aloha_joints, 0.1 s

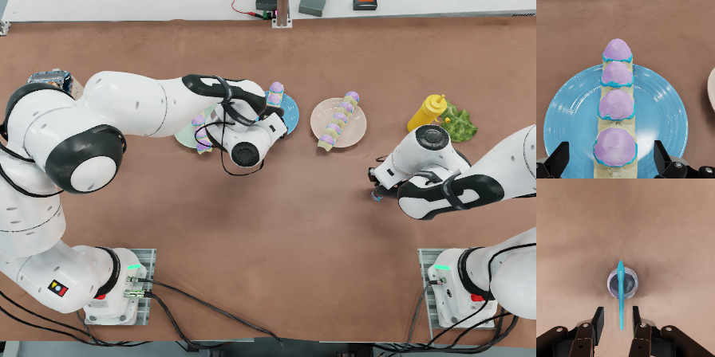R joints 40 -1 -3 -166 -3 167 -131, 276 -320 40, 0 0 -100, 18 98 0, 34. L joints -31 33 -15 -116 101 153 -124, 487 57 60, 65 -13 -75, -20 -98 0, 88. Camera -42 33 1046, 32 2 -95, 0 -100 -2
[-0.547, 0.569, -0.261, -2.017, 1.760, 2.663, -2.156, 0.99, 0.692, -0.009, -0.056, -2.903, -0.044, 2.907, -2.291, 0.39]

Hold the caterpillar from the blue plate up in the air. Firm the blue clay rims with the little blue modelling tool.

[-0.554, 0.624, -0.257, -1.975, 1.789, 2.649, -2.184, 0.99, 0.691, 0.050, -0.060, -2.880, -0.063, 2.941, -2.280, 0.39]
